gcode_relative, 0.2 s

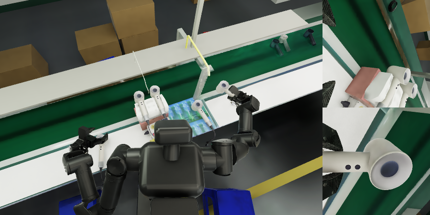R 614 -542 157, 67 6 -74, 59 -65 48, 39. L 269 445 267, 75 -30 -59, -38 -93 -1, 95. Camera -155 32 1355, 48 1 -88, -1 -100 -1

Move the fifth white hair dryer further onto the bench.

T1 G91 G1 X-9.4 Y29.8 Z-33.1 A-0.2 B0.1 C-0.2 S0.0
